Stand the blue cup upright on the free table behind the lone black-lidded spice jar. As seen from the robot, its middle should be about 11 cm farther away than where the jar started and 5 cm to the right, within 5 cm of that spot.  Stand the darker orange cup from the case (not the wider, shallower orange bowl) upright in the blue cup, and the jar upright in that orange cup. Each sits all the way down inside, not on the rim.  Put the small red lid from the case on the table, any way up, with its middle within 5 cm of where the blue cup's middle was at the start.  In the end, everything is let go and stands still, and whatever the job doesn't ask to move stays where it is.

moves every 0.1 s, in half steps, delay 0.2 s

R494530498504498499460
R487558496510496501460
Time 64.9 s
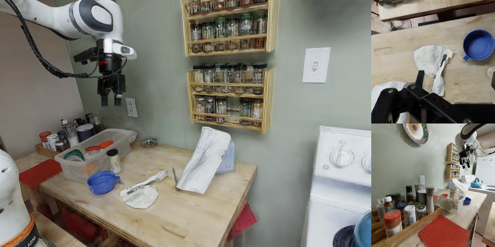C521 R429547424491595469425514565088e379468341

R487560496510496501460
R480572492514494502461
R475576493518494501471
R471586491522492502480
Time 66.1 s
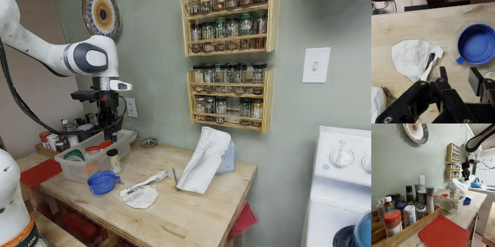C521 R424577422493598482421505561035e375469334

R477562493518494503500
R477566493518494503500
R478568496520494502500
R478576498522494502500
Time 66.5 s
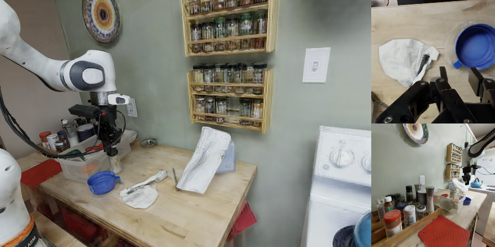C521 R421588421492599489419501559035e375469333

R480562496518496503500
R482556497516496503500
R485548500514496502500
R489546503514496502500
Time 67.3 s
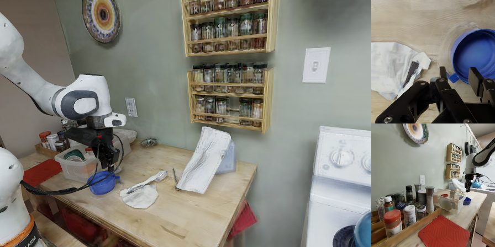C521 R416605419492600500417493555035e377469334

R496520505508498502500
R496520505508498502500
R496522505508498502500
R496520505508498502500
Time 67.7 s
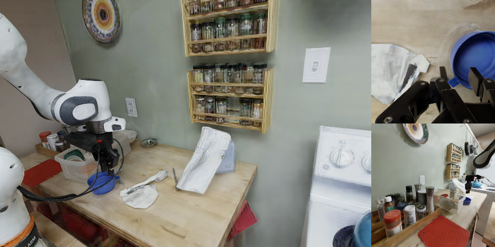C521 R415608419492600502416492554035e378468336

R498514506506498502500
R498508506
R500504506
R500502506
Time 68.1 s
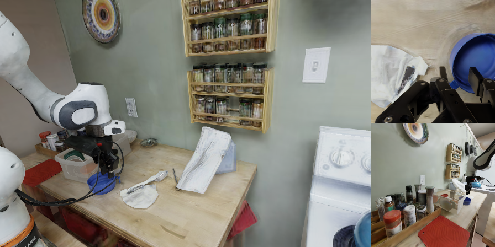C521 R415610419491600503416491553035e379468337

R502502507
R502502507
R501502504
hold
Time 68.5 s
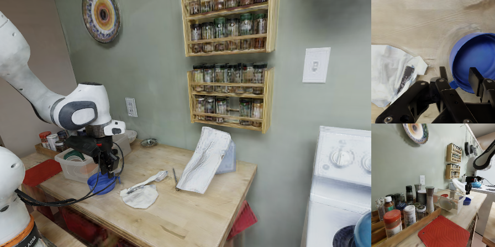C521 R415610419491600504416490553035e380468338

hold
hold
R499522502
R498544501
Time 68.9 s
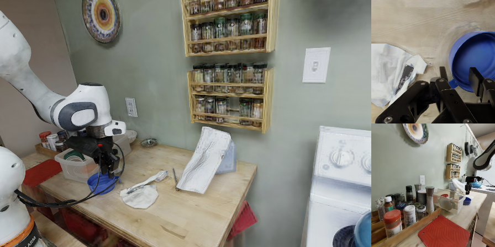C521 R415611419491599505416489553035e380468338

R496556501
R496560501
R498550501
R499540502
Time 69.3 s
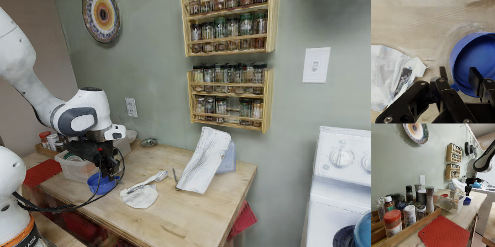C521 R414615419491599506416489553035e382468342

R501526504
R500518506
R502510509
R502506509
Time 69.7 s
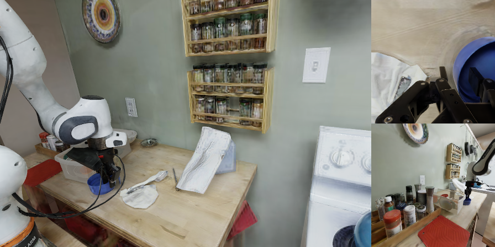C521 R414622419491599505416490553035e386468350

R502504509500500500464
R502502509500500500464
R502500509500500500468
R502498509500500500478
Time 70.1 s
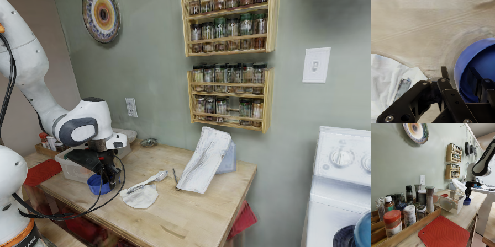C521 R414623419491599505416490553027e386469351

R502498509500500500487
R500498508500500500495
R501482502
R502464501
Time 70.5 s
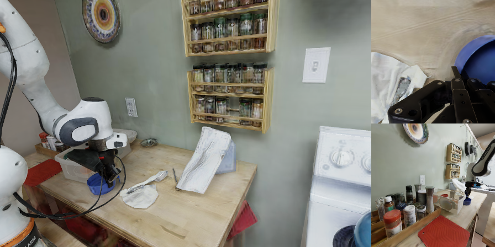C521 R414623419491599506416490553004e386469352

R502432499
R502404494
R505394489
R507394485
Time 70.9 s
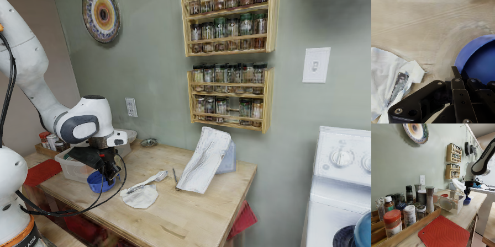C521 R414620421490599506415489552004e385468349

R504422480
R504452478497504497496
R505474476495504496496
R505490476493504496496
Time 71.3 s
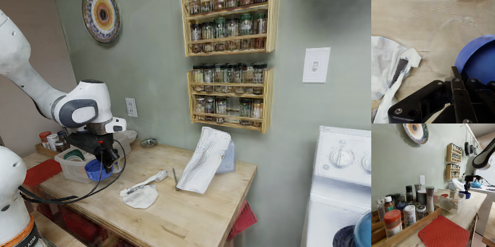C521 R414607422489599508415487551004e380468337

R503494476493504496496
R503494476493504496496
R504494480495502496496
R502494486
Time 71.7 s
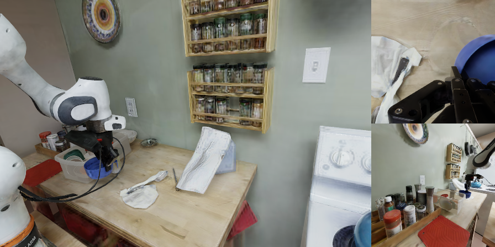C521 R414606422489599507416487552004e379469334

R500494492
R499496496
hold
hold
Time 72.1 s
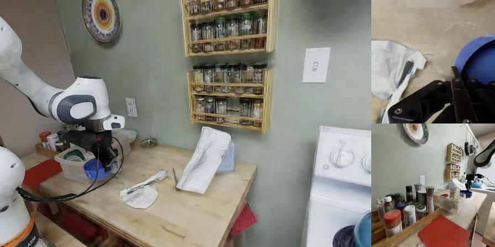C521 R415605419491599505416489553004e377469333

hold
R501504502
R501504502
R501502502
R501502502
R501504502
R501502502
R504472507
R506442514
R520420537
